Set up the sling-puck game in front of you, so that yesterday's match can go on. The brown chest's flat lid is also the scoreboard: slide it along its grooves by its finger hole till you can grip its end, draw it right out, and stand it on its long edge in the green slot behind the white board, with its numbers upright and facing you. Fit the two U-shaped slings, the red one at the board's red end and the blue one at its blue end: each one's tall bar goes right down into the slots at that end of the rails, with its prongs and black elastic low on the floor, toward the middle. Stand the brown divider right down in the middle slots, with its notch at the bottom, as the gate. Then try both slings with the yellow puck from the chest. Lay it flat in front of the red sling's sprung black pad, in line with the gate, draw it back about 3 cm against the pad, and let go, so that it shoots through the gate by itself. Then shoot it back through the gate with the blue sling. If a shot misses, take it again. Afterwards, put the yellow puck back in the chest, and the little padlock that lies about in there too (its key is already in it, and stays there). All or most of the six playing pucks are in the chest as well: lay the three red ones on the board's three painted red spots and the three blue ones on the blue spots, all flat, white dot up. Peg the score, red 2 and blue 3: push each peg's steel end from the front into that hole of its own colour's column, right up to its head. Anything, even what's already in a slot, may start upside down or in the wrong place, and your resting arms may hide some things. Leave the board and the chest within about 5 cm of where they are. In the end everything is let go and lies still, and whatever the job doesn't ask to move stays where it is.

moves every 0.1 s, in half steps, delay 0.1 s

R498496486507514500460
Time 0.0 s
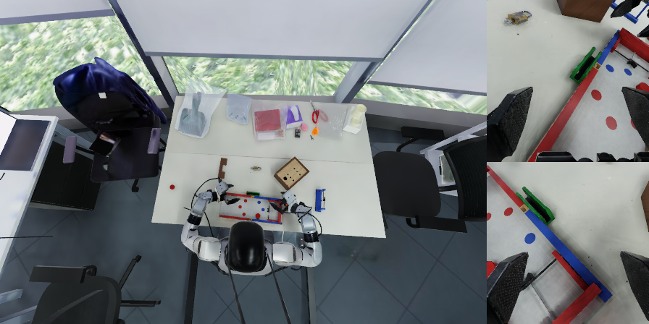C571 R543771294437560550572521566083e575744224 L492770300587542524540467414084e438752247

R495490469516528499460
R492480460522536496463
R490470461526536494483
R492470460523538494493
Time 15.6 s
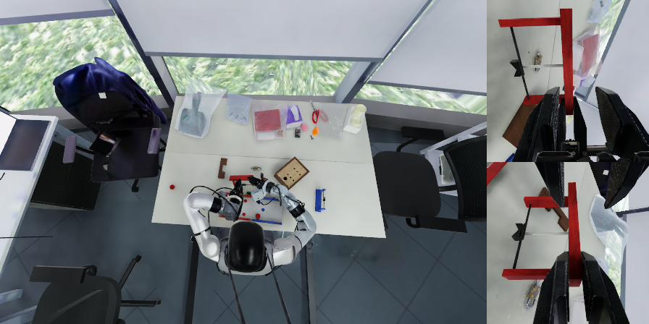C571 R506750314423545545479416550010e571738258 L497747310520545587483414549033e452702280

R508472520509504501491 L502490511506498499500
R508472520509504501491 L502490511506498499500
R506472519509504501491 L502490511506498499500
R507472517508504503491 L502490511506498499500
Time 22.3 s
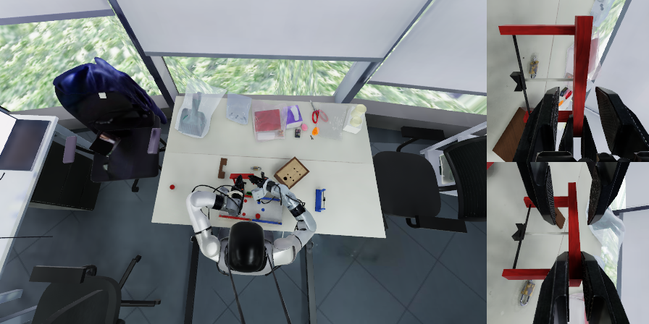C571 R506748316423544546480415548010e571737258 L498751317518544588480414547033e454705282

R503488507 L501506508
R503490507 L500504503
R502494504
R500496503
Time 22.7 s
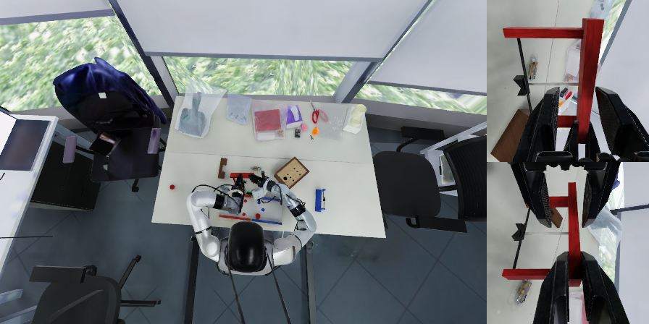C571 R507747317423543547480414547010e571737259 L498751318518544588480414547033e454705282

hold
hold
hold
hold
L500500500500500500474
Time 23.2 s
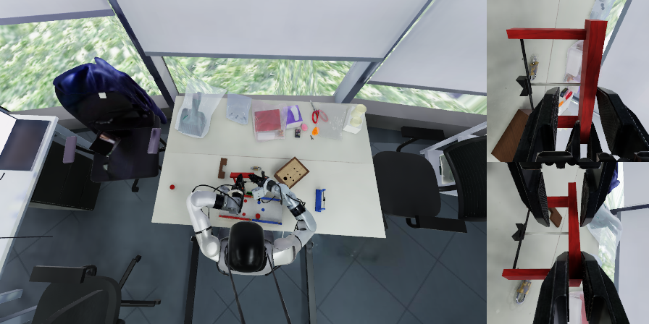C571 R507747317423544547480414547010e571737259 L498751318518544588480414547028e454706282

L500500500500500500474
L501502498497500500485
R499492502 L501506496
R499492502 L501506496
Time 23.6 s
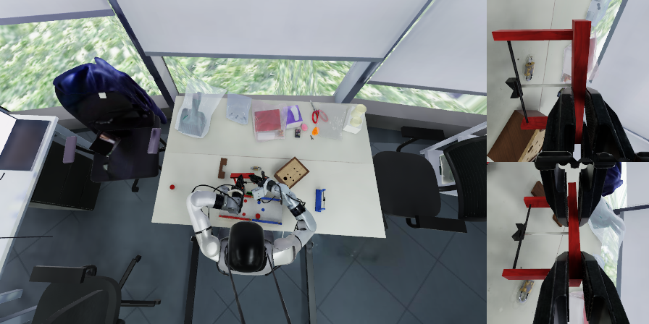C571 R507748317424545547479415548010e571737259 L498750319518542589480413545010e454706282

R497494500 L501506496
R497494500 L501506496
R497494500 L501506496
R499494502 L502508494
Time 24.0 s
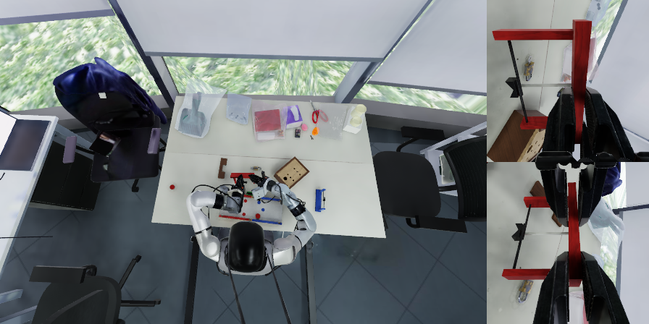C571 R507747317424545547480415548010e571737259 L498750319518542589480413545010e454705282

R497494500 L502506494
R498496499 L502508494
R498494499 L502508494
R497494500 L502508494
R497496500 L502508494
R497496500 L502508494
R498496499 L502508494
R497496500 L502508494
R497496500 L502508494
R497496500 L502508494
R497494500 L502508494
R497496500 L502508494
R497496500 L502508494
R498496499 L501506496
R500496500502500501514 L501506496497500500490
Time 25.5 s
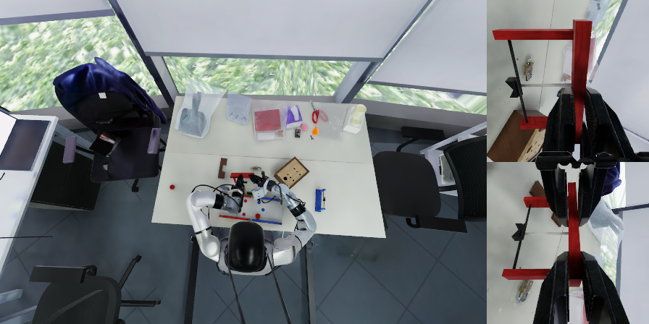C571 R507747317424544547480415548010e571737258 L498750319518542589480413545010e454705282

R497496500503500502514 L501506496497500500490
R497496500502500501511 L500504497497500500491
hold
hold
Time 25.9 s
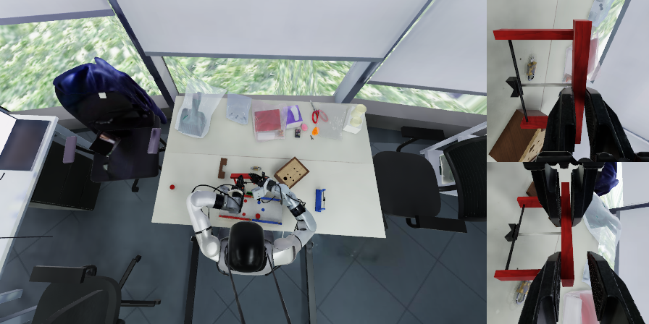C571 R507747317423543548481414547023e571737258 L498751318518544588480414547010e454705282

hold
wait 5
R514492490 L494504491491490496491
R527484482 L485510482481480492491
R552480475495502504514 L478514475475472490491
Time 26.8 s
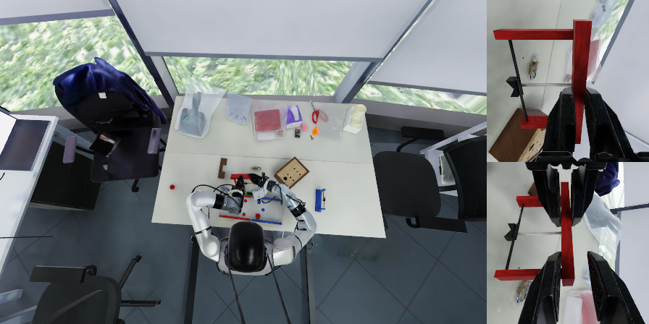C571 R508746315423544547480414547023e573736257 L498752317516548587475417550010e454705282

R569478478490508508514 L475514473472470490491
R552486485490508508508 L482506485483478493491
R550498481481508509500 L487498491487478491491
R564506479475510512500 L487498491488478489491
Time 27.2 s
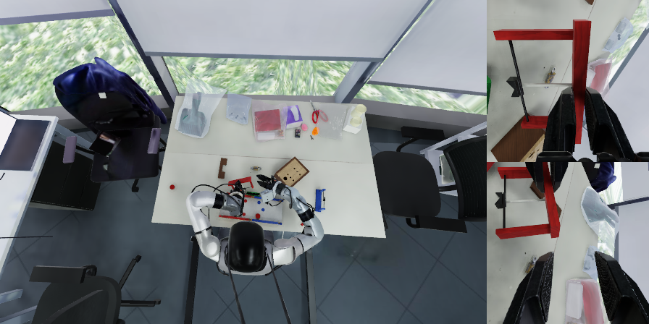C571 R519742312423542548487416552036e578732249 L494756312506561579464428559010e453705281

R571508482473512510500 L485498490487478491491
R573506483472514515500 L484498489485476490491
R577508481469516517500 L482500485482472490491
R563510483474514513500 L484498491487476491491e497478493
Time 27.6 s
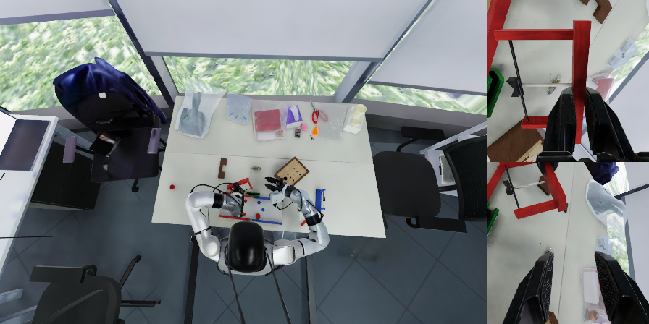C571 R530744308424543548497423564037e581730243 L492757309500569572454436562010e453704281

R561508482472514515500 L484500489485476490491e497476493
R568514479467516516500 L479506485481472489491
R580520476460520518500 L476512476474468489491
R579518475462522520500 L478510475474466489491
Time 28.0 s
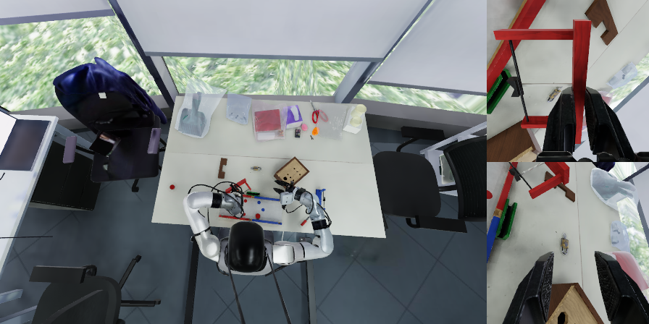C571 R540745305424544547509436576037e583727237 L489758305494578562442447561010e451701280

R574520474462522520500 L477506477475466487491
R572522475462520520500 L479506478475466487491
R566522476462520520500 L479506478475466487491
R564528474460522518500 L480510476474466489491
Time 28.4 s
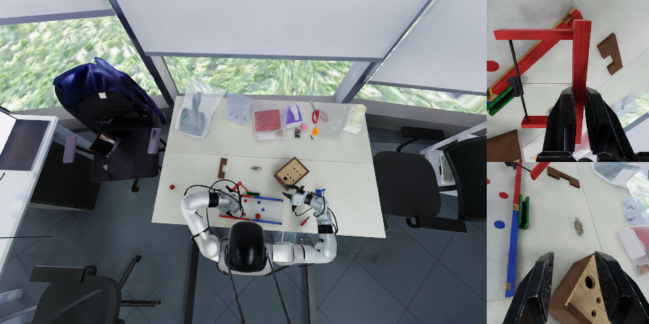C571 R551748301423545546525454585037e584726233 L485760300489588547427461557010e448701278

R558534473459522520500 L478510475474466489491
R554536472459522520500 L480510473472466488491
R550540471459522520500 L478510472472466488491
R545544471457522519500 L478512472472466488491
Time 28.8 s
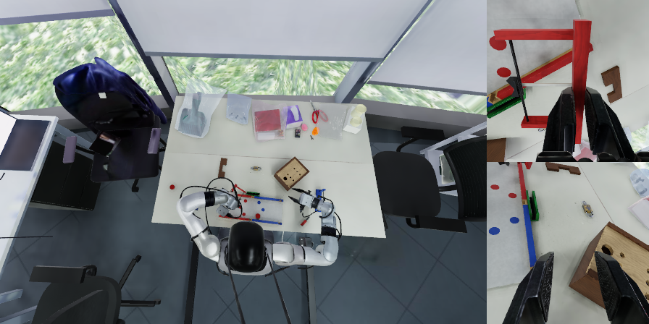C571 R559753297424545546539477589037e584725231 L481762295489595529415476547010e445702276

R533546470459520520500 L478512472472468490491
R526552467457520519500 L480512473471468489491
R517540475469514513500 L480512473471468489491
R511524484481508506500 L478512472471466489491
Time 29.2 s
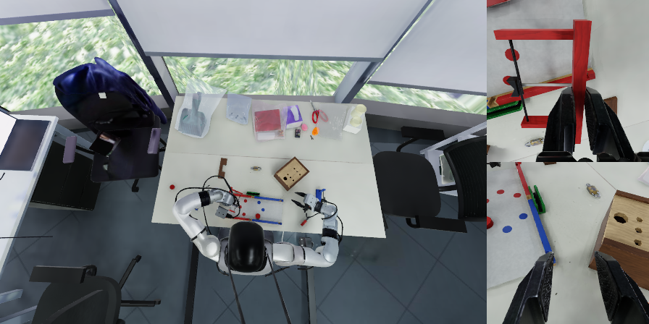C571 R563759293424546545550498587037e583726230 L478764290492599511406489533010e441703274

R508514489490504503500 L478510472472468490491
R508510489492502501500 L481510475475472490491
R508510489492502501500 L485506482480478493491
R508510489493502500500 L491510489488486496491
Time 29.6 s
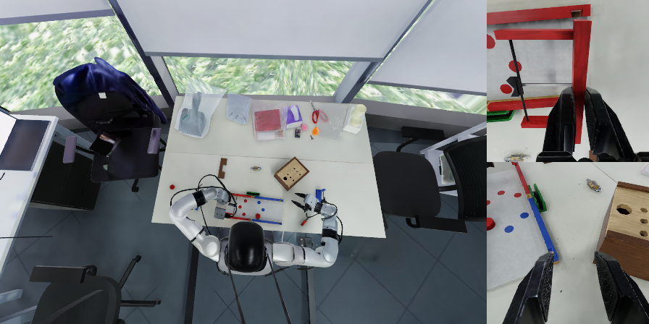C571 R563760293423546545550499586037e583726229 L475766286498600495402499518010e437704272

R507510490493502500500 L495514494494492498491
R507510490493502500500 L495516497496494499491
R507510490493502500500 L493516500
R507510490493502500500 L492516501
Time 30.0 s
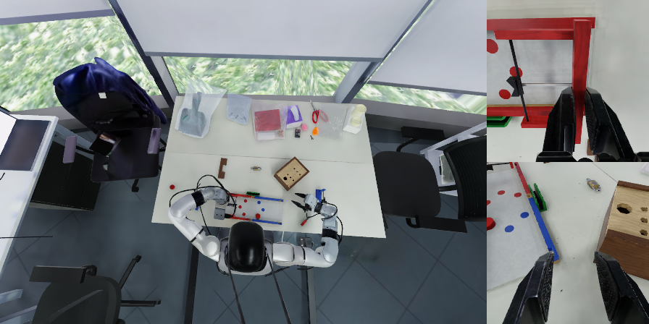C571 R563760293423546545551499586037e583726229 L475768285500600491401501514010e437705271

R507510490493502500500 L493514503499496502491
R508510489493502500500 L493508503
R508510489493502500500 L495504504
R506506492 L496502502
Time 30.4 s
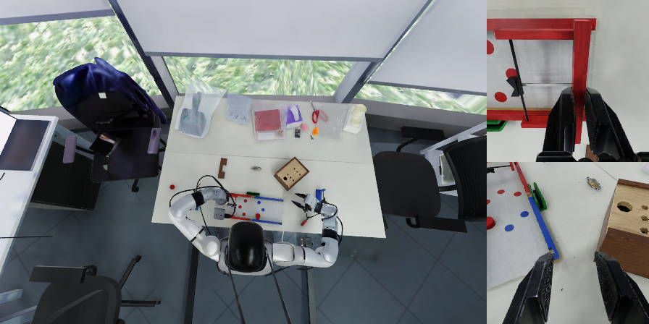C571 R564760293424546545551500586037e583726229 L475770285501600491401502513010e437706271

R505504493 L496502502
R505506493 L496502502
R505504493 L496502502
R506504495 L494500501
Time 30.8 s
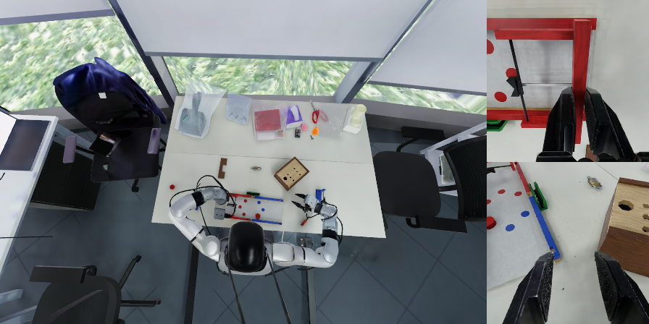C571 R563761292424546545551500586037e583726229 L475770285500600491401502513010e437706271

R506504495 L494500501
R506504495 L494500501
R506504495 L496500502
R506504495 L496500502
R503504495 L496500502
R503504495
R503504495
R503504495
R503504495
R503504495
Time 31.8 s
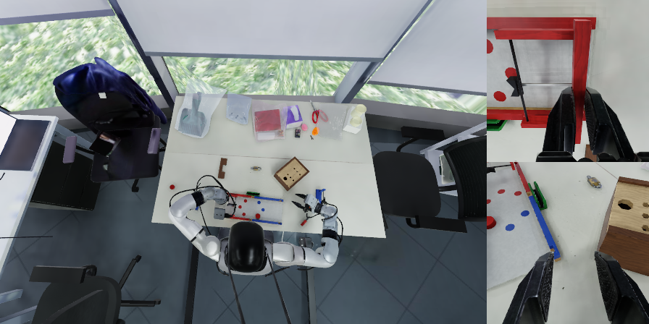C571 R564761292424547545551501586037e583726229 L474770285500600491401501513010e437706271

R503504495
R503504495
R503504495
R503504495
R502504497
R504502498
R502502497
R502502497
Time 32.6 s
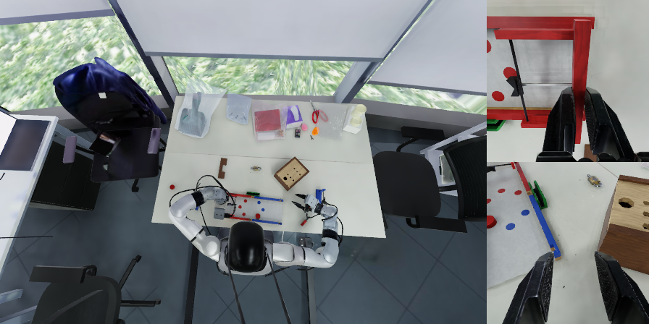C571 R564761292424547545551501586037e583726229 L474770285500600491401501512010e437706271

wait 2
L498506499
L497512500499500502491
L496516502498500503491
L497512505
L498510503
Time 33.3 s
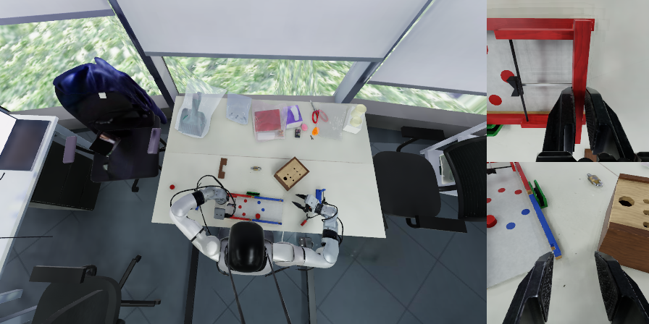C571 R564761292424547545552502586037e584726229 L474772285499599489401500512010e437707272

L497508500
L497510500
L499510502
L499510502
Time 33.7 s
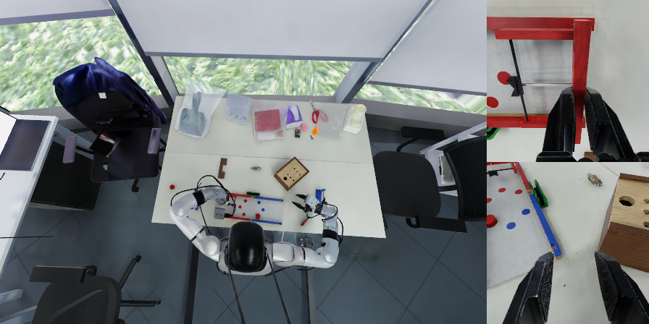C571 R564761292424547545551502586037e584726229 L474773285498599489401500512010e437707272

L500508503
L498508503
L498506503
L499504502
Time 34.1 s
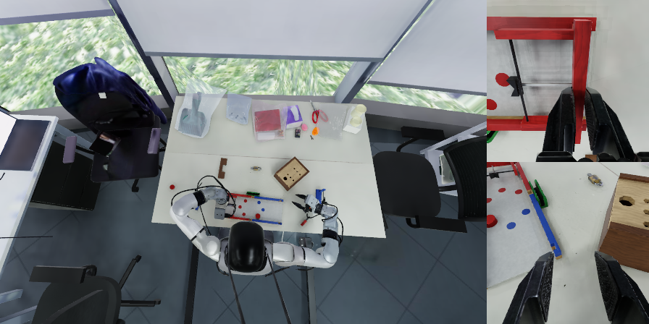C571 R564761292424547545551502586037e584726229 L474774285498599489401500512010e438708273

hold
hold
hold
hold
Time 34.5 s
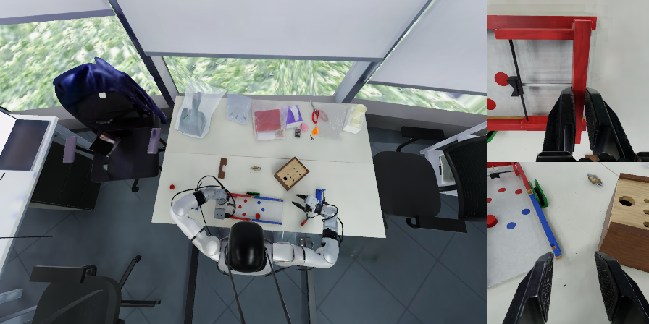C571 R564761292424547545551502586037e584726229 L474774285498599489401500512010e438708273

L500500507
L501500513497500500491
L500502510503500500491
L499504504507500497491
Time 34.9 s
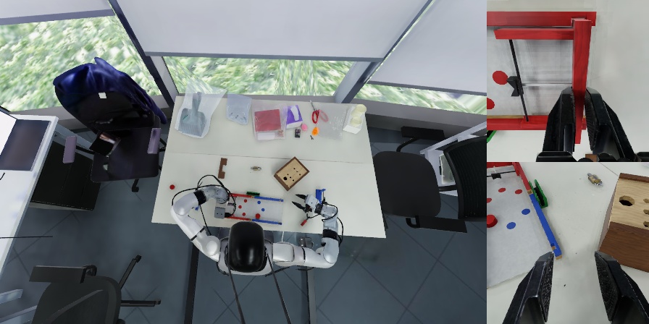C571 R564761292424547545552502586037e584726229 L474775286498599489401499513010e438708273

L499504504511498498491
L500504503511500498491
L500502503511500498491
L500502503511500498491
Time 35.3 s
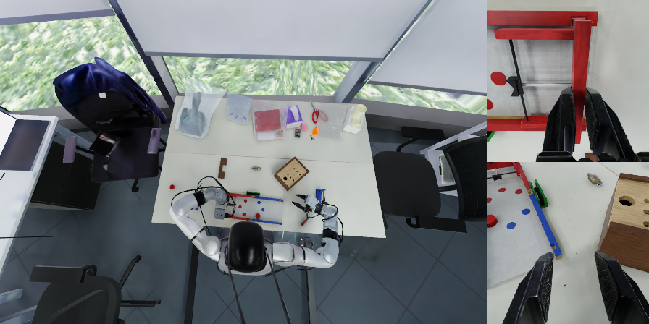C571 R564761292424547545552502586037e584726229 L474776286499600494401500513010e437709272

L500502503508500499491
L500502500508500499491
L500504500
L500506500
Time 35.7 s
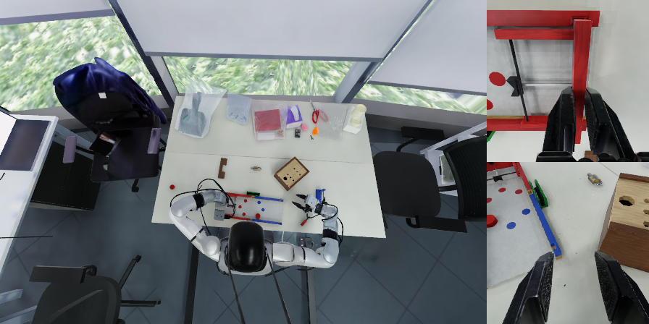C571 R564761292424547545552502586037e584726229 L474776285500600498401500513010e436709271

L500510500
L501510498
L501512498
L500512497
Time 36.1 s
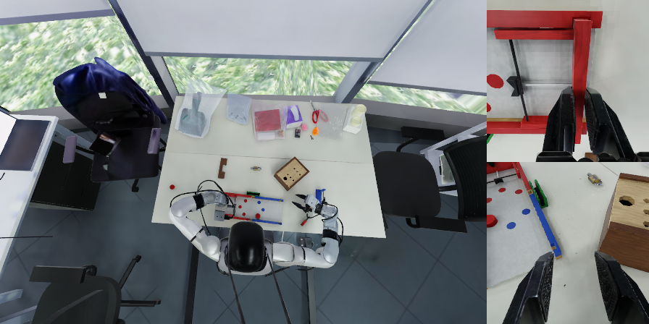C571 R564761292424547545552502586037e584726229 L474778285500600499401500513010e436710271

L500512497503500500491
L500512497
L500500500
hold
